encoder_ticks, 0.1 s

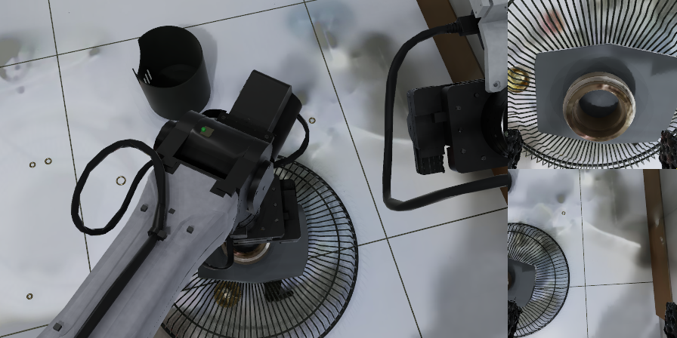R joints -13 77 99 -83 -6 -12, 277 -225 312, 48 -1 -87, -1 -100 0, 94. L joints -36 99 81 -66 -1 -31, 273 -13 121, 9 -5 -100, -10 -99 4, 89. Camera 72 3 787, 37 -7 -93, -18 -98 0
1896,2923,3170,1101,1982,1914,94,1641,3170,2965,1295,2038,1700,89

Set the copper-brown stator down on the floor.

1896,2923,3170,1101,1982,1914,94,1637,3176,2966,1284,2044,1695,88
